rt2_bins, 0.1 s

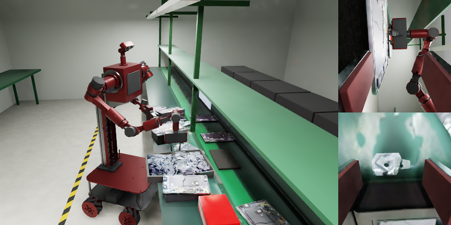R 534 -238 38, 0 0 -100, 89 46 0, 53. L 228 95 127, 76 -65 0, -3 -4 100, 41. Camera 1030 -1740 911, -32 88 -34, 94 34 0

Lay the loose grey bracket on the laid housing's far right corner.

0 128 128 126 128 128 128 109 128 128 128 128 128 128 141
